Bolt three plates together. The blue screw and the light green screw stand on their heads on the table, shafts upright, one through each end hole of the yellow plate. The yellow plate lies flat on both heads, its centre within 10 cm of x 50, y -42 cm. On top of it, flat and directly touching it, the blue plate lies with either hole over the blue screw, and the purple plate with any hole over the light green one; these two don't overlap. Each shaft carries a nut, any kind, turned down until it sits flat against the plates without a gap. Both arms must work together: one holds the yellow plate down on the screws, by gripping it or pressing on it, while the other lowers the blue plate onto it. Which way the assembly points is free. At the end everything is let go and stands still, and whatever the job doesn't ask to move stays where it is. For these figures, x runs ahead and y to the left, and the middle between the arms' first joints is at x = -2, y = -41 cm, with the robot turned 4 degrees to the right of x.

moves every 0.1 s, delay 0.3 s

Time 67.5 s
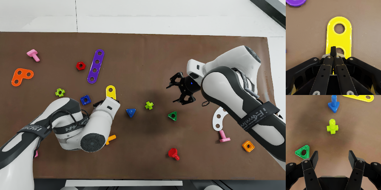C581 R537672276448582477460500592070e603571183 L460692273493586550599500514000e413565168

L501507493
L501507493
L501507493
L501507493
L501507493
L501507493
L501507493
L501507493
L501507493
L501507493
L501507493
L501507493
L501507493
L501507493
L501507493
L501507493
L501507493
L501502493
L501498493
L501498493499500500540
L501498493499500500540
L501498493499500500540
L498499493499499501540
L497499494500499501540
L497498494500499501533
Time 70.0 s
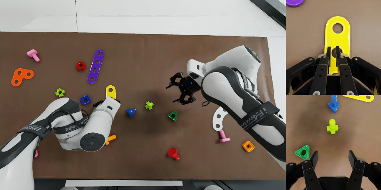C581 R537672276448582477460500592070e603571183 L461691273494587549599499513025e413565169

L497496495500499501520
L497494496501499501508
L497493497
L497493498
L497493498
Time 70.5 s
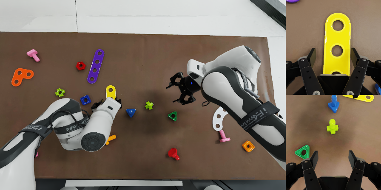C581 R537672276448582477460500592070e603571183 L461693272494587548599500513070e414565169

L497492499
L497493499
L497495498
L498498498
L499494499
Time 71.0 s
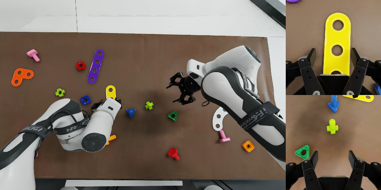C581 R537672276448582477460500592070e603571183 L460691272493587549599500514070e413564168

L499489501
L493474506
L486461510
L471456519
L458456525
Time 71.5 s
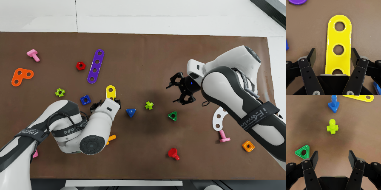C581 R537672276448582477460500592070e603571183 L460688272493587550599500515070e412563165

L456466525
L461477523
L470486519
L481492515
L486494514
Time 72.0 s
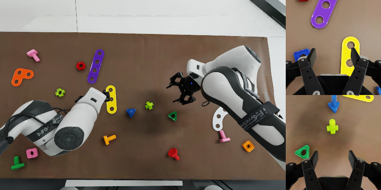C581 R537672276448582477460500592070e603571183 L446672280492586550599500516070e409560158

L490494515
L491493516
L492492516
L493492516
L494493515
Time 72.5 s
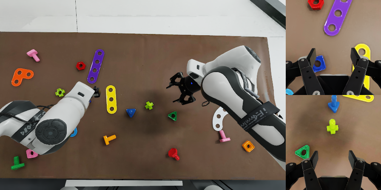C581 R537672276448582477460500592070e603571183 L438670283492587549599501516070e407560157

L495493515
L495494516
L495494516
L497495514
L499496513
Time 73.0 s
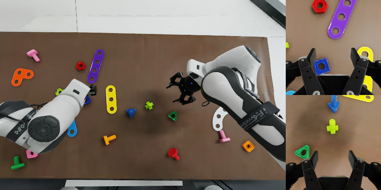C581 R537672276448582477460500592070e603571183 L435669285492587549599501516070e407560157

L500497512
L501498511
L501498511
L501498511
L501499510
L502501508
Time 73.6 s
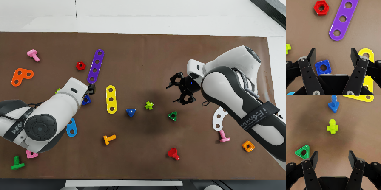C581 R537672276448582477460500592070e603571183 L434668286492587549599501515070e406560157

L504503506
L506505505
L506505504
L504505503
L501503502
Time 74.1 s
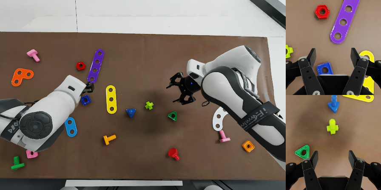C581 R537672276448582477460500592070e603571183 L434666287492587550599501514070e406560157

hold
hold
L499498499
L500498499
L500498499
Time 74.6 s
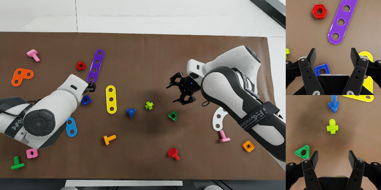C581 R537672276448582477460500592070e603571183 L435668288493587549599500514070e407560159

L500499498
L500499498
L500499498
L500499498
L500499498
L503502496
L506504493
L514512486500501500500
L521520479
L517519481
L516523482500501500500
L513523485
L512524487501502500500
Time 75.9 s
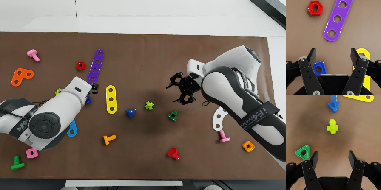C581 R537672276448582477460500592070e603571183 L440671285494587549599500513070e407560159

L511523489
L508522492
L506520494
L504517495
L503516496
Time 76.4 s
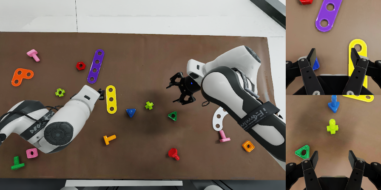C581 R537672276448582477460500592070e603571183 L445677281495587549599500511070e408561160

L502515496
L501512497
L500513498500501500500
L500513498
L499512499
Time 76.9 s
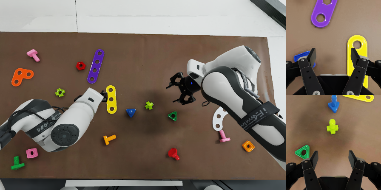C581 R537672276448582477460500592070e603571183 L446681279495587549599500511070e409562163

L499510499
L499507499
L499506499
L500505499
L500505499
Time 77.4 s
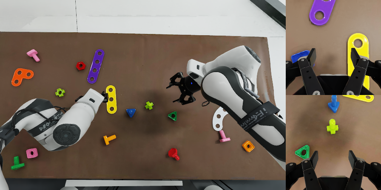C581 R537672276448582477460500592070e603571183 L446683279495587549599500510070e409562164

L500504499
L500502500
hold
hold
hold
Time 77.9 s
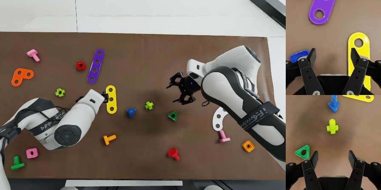C581 R537672276448582477460500592070e603571183 L446685279495587549600500510070e409563165

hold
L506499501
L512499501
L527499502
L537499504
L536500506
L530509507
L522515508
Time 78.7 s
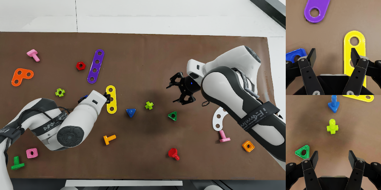C581 R537672276448582477460500592070e603571183 L452684278497587550600498509070e410563165

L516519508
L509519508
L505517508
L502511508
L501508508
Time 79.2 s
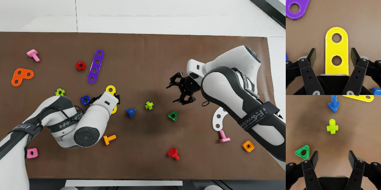C581 R537672276448582477460500592070e603571183 L461689278497587549600498509070e413565169

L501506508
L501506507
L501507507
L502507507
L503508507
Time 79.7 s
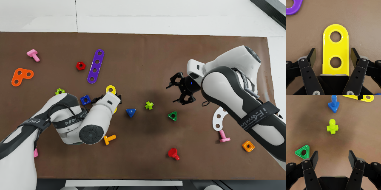C581 R537672276448582477460500592070e603571183 L461693278496587549600499510070e414567172

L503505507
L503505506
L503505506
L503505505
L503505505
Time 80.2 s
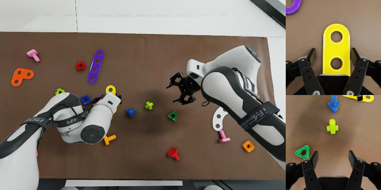C581 R537672276448582477460500592070e603571183 L460694279495587549600500510070e415567173

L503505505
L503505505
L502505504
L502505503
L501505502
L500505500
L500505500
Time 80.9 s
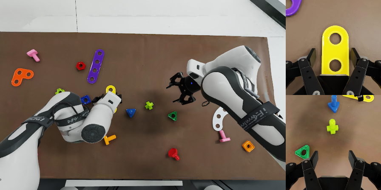C581 R537672276448582477460500592070e603571183 L461694280495587550600500510070e415568174

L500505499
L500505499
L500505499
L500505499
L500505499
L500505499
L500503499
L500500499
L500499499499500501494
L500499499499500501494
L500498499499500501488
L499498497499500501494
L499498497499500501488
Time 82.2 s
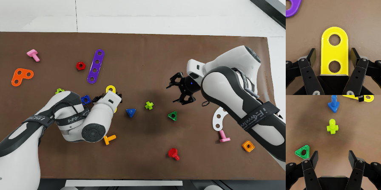C581 R537672276448582477460500592070e603571183 L461694281496586550600499510064e415568174

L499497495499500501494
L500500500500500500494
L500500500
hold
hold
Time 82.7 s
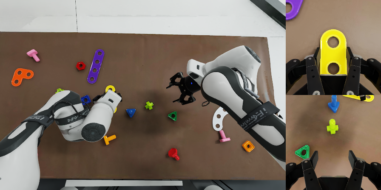C581 R537672276448582477460500592070e603571183 L461693281496586551600499510052e415568174

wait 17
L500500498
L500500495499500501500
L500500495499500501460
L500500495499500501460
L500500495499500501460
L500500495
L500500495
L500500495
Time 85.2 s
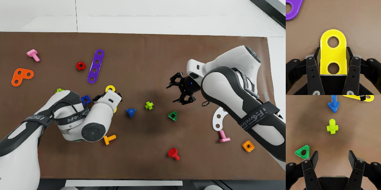C581 R537672276448582477460500592070e603571183 L461693281496586551600499510051e415568174

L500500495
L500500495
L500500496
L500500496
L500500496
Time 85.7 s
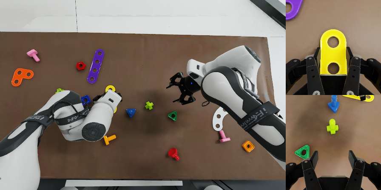C581 R537672276448582477460500592070e603571183 L461693281495586550600500510051e415568174

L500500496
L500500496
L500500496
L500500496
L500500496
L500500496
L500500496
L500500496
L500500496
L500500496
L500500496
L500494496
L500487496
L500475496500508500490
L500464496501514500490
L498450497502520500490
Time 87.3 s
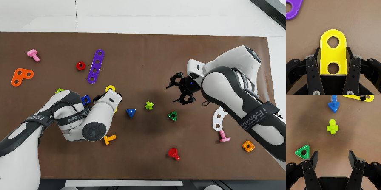C581 R537672276448582477460500592070e603571183 L462693281495587549600500509051e415567173

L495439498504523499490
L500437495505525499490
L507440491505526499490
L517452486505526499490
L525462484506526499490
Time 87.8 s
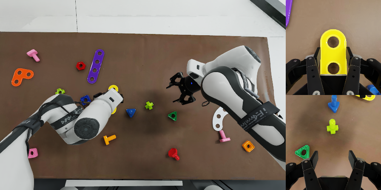C581 R537672276448582477460500592070e603571183 L467682280509589545598499482051e413565169

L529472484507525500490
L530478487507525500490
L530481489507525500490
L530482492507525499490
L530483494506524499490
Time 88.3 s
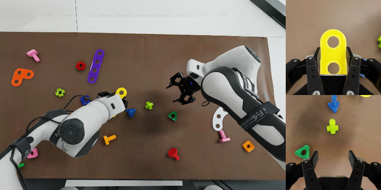C581 R537672276448582477460500592070e603571183 L480675273524589539587497452051e412562163

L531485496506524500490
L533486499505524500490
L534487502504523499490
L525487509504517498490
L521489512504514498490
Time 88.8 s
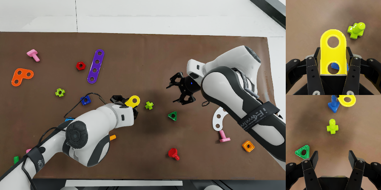C581 R537672276448582477460500592070e603571183 L495674264537588530566498425051e413562163

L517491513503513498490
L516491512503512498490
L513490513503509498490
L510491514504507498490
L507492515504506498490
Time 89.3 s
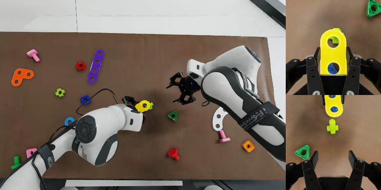C581 R537672276448582477460500592070e603571183 L505675260543588521547498412051e413564167

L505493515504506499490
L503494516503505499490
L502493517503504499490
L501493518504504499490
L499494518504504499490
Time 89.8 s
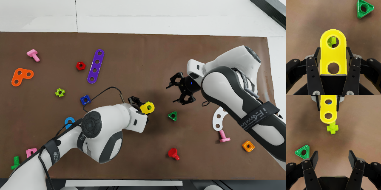C581 R537672276448582477460500592070e603571183 L509677258546587516538497407051e413566171

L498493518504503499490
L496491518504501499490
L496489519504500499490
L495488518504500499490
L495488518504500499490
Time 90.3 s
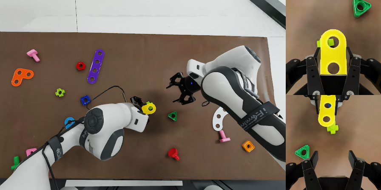C581 R537672276448582477460500592070e603571183 L511679258547587514534497406051e413567174

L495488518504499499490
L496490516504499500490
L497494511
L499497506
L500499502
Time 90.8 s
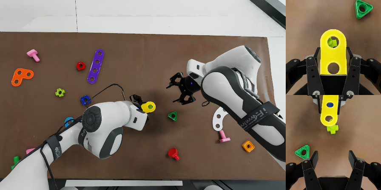C581 R537672276448582477460500592070e603571183 L510677261548587515534498406051e412567174

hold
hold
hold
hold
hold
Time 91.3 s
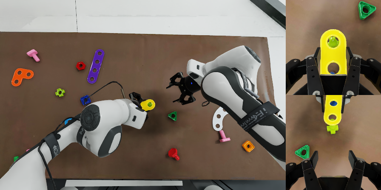C581 R537672276448582477460500592070e603571183 L509676262547586517533500406051e412567174

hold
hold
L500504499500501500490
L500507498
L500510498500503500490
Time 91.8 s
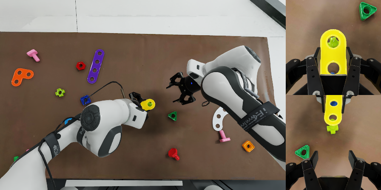C581 R537672276448582477460500592070e603571183 L509676263547586517534500406051e411568175

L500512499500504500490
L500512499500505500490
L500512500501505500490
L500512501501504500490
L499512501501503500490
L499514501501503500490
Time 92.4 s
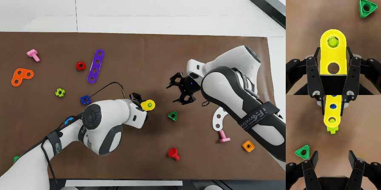C581 R537672276448582477460500592070e603571183 L510679262548587515532499405051e411569177

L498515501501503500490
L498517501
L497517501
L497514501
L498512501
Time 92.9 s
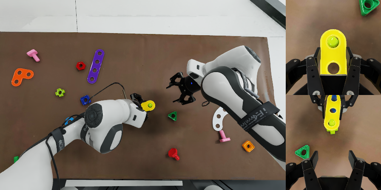C581 R537672276448582477460500592070e603571183 L510684262549586514531498405051e411571180

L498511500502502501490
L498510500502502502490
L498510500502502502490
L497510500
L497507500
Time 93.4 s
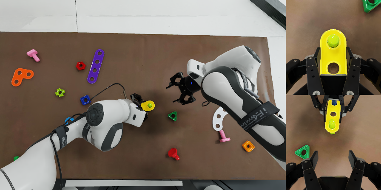C581 R537672276448582477460500592070e603571183 L510688262549586514530498405051e411573183

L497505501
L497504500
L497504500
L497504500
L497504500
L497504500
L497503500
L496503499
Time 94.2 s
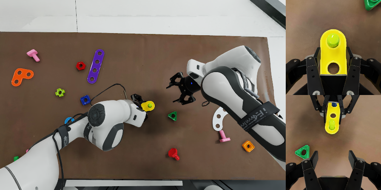C581 R537672276448582477460500592070e603571183 L510690262549586514530499405051e411574184

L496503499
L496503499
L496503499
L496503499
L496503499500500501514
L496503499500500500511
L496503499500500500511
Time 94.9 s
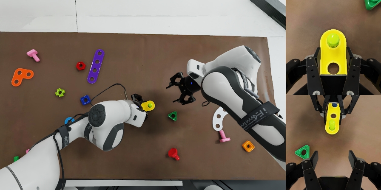C581 R537672276448582477460500592070e603571183 L511690262549586515529500404051e412574184

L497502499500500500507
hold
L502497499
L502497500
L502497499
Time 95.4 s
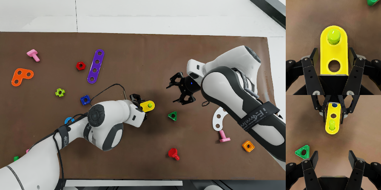C581 R537672276448582477460500592070e603571183 L509691262548587515529500404062e412574184

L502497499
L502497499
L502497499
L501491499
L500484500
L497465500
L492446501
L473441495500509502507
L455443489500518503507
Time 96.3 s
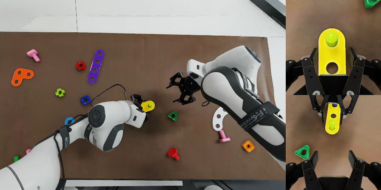C581 R537672276448582477460500592070e603571183 L512687262550585515529500404062e410571181

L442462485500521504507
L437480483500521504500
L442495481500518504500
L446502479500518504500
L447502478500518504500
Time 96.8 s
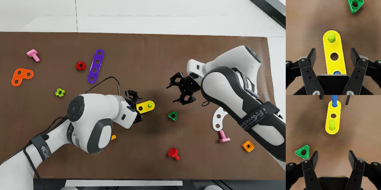C581 R537672276448582477460500592070e603571183 L500671261553585506510500401069e405566172

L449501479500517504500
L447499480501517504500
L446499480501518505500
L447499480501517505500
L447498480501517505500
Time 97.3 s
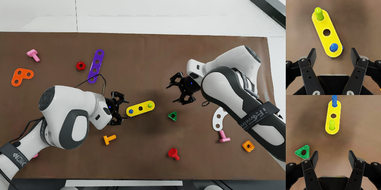C581 R537672276448582477460500592070e603571183 L483671255554584493486500401069e402562165

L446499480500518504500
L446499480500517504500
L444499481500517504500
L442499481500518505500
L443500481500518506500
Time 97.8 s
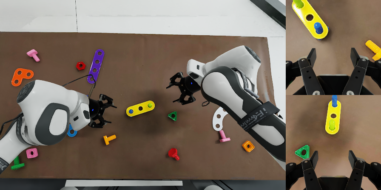C581 R537672276448582477460500592070e603571183 L467671250551584481463502407069e402561161

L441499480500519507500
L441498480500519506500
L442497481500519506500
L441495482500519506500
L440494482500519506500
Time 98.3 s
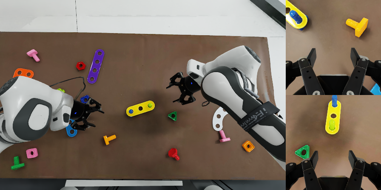C581 R537672276448582477460500592070e603571183 L449672244545584471441503419069e401560159

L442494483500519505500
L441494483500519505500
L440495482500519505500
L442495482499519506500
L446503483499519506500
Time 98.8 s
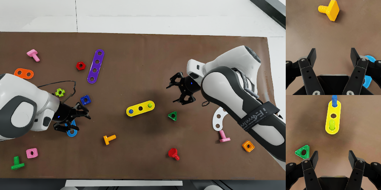C581 R537672276448582477460500592070e603571183 L432673240537585463423505436069e400560158

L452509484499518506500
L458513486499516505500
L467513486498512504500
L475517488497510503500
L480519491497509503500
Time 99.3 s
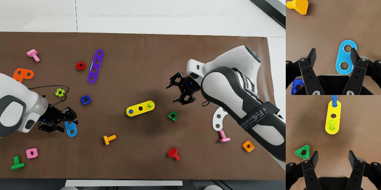C581 R537672276448582477460500592070e603571183 L418675237526587458412504453069e398560158

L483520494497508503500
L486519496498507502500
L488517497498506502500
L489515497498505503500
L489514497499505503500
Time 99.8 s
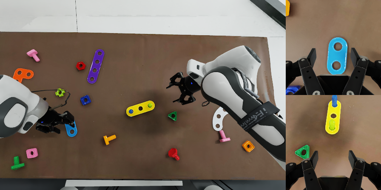C581 R537672276448582477460500592070e603571183 L414680234521587455408503462069e396561160

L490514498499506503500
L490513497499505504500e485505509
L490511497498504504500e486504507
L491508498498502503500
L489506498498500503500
